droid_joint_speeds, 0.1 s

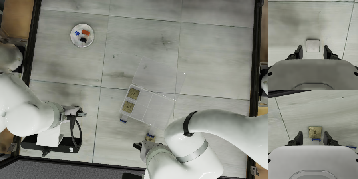R joints 18 28 16 69 -13 40 -41, -279 -71 55, -1 1 -100, 15 99 1, 51. L joints -29 0 -5 25 -5 25 61, -186 249 38, 0 0 -100, 0 -100 0, 52. Camera -123 13 708, 7 1 -100, 10 -100 0

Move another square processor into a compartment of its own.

[0.00, 0.02, 0.00, 0.01, 0.01, 0.02, 0.00, 0.41, 0.00, 0.00, 0.00, 0.00, 0.00, 0.00, 0.00, 0.41]
